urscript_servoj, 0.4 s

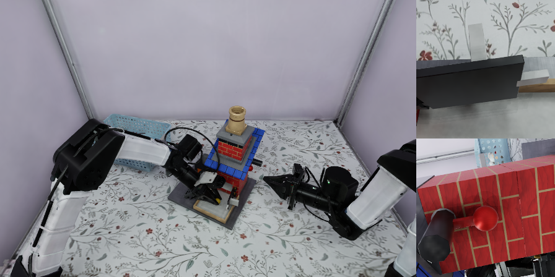R joints 28 103 17 78 -29 94, 293 -150 122, 54 83 -11, -17 -2 -99, 0. L joints -39 132 87 -24 50 71, 290 3 28, -30 -74 -61, -89 45 -11, 18. Camera -184 17 678, 77 1 -64, 1 -100 -1
servoj([0.4825, 1.8031, 0.3007, 1.3685, -0.5113, 1.6449]) # right
rq_move(255) # right
servoj([-0.6808, 2.3073, 1.5139, -0.4246, 0.8715, 1.2402]) # left
rq_move(205) # left

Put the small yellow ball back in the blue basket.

servoj([-0.6214, 2.1866, 1.4289, -0.5659, 0.8936, 1.3537]) # left
rq_move(222) # left
